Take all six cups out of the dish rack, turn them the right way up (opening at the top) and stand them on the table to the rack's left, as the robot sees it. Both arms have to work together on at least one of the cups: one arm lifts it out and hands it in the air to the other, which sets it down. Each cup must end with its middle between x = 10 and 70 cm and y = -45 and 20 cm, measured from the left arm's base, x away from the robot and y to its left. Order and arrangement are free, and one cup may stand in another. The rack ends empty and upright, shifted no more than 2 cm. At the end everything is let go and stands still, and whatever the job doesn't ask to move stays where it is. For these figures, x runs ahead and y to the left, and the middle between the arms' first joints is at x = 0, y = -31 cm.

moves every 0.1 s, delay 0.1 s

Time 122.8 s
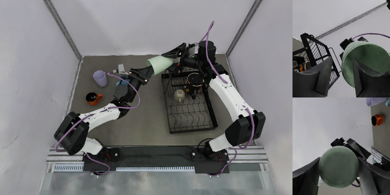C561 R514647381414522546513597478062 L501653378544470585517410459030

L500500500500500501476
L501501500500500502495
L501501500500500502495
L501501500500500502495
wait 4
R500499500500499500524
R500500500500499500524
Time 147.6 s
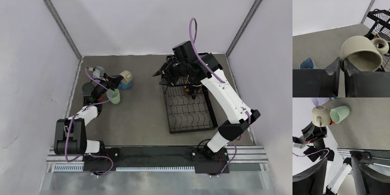C561 R507654360447574541560567456043 L459681385564489576572471436005

R533491508523492492500 L464527502479496512496
R531490508522493493500 L468525500481497510496
R531489507523492493500 L466523497481497510496
R530490506523491493500 L465523495480497510496
R524494506520492493500 L471520493482499508496
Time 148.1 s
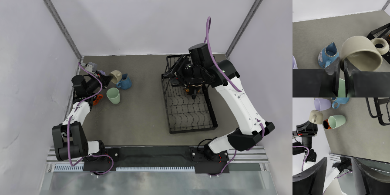C561 R521650358448567553567571476043 L441685389554513583583473451005

R524493506520492493500 L469519492482498508496
R523492505521491493500 L469522491480497508496
R521494506519492493500 L472523491481497506496
R524492505521491493500 L468524490479496507496
R525489503523490492500 L465528486477496508496
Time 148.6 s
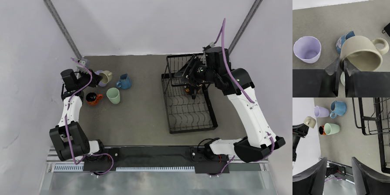C561 R533647358450558564573568494043 L427686389543531584590478462005

R519493505519492493500 L473526486479498506496
R520491504521492492500 L472526481478498507496
R521490504523491491500 L473529474475498508496
R516495506519492492500 L481526477479499505496
R520492505521493491500 L481529471477499506496
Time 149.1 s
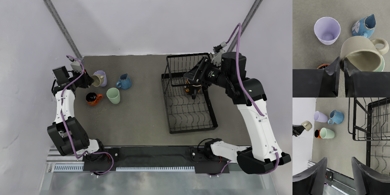C561 R541644356450549571577563511043 L415690386533550580594484471005

R518489503524491491500 L485533465474500506496
R523490502526492489500 L486536458471501508496
R526488501528493488500 L487537453469501509496
R521485500528492487500 L494541447469502507496
R518485501527491487500 L499542444468502506496
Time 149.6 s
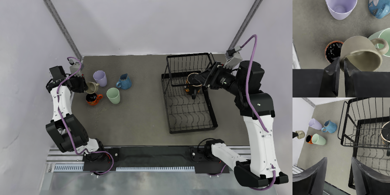C561 R553641354452536580582551526043 L406697377522571567597492477005

R512489504522492488500 L503536452473502503496
R511491505521492488500 L506537450472502503496
R511490503522492487500 L508539447471503503496
R510492504519493489500 L510538449473503501496
R511489502520494488500 L512539446471503501496
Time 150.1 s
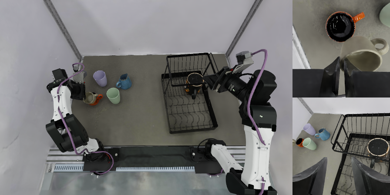C561 R560637352452520586585534540043 L402705365512587548598499479005

R508489501520494488500 L512536448472503501496
R509491501519494488500 L512534449473503502496
R507495504514495490500 L512529457478502499496
R504494504512495491500 L512529464481501498496
R502494504510495492500 L511528470485501497496
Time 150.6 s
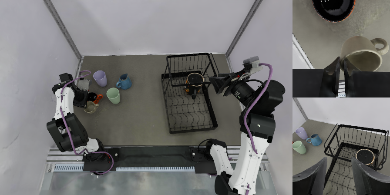C561 R565632348453506588588514546043 L403713353505596528597502477005

R504498505508496493500 L512529474486501496496
R505498504507498494500 L512528477487501496496
R505499504506498495500 L511525480489501496496
R504500505505498495500 L511524481489501496496
R505501505505498495500 L512524480489500496496
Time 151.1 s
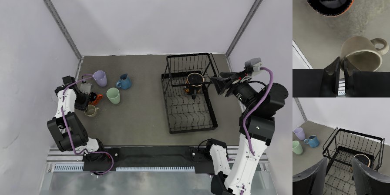C561 R565630347451501587587506549043 L403718350503597523597503476005

R505501505505498495500 L512524480489500495496
R505502506504498496500 L512523480489500495496
R504502506503498496500 L512521480489500495496
R503503507502498497500 L512518481489500495496
R504504508501499497500 L513516481490500494496
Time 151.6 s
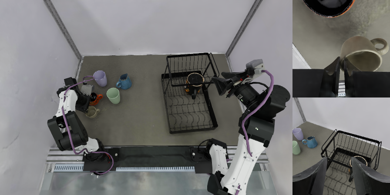C561 R566629346451499587587501549043 L402721350501598522597504476005

R504505508 L513515480490500494496
R505505508 L513515480490500494496
R505505508 L513515479489500494496
R504504507 L512513481490500494496
R502503505 L510508485492500495496
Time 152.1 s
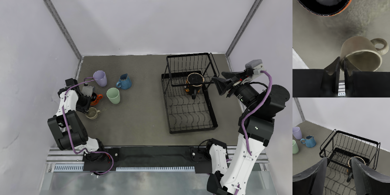C561 R566629347450499587587498550043 L403724348502598518597502475005

R501502503 L507503490496499496496
L505500495498499497496
L504499499
L502499500
L501499502
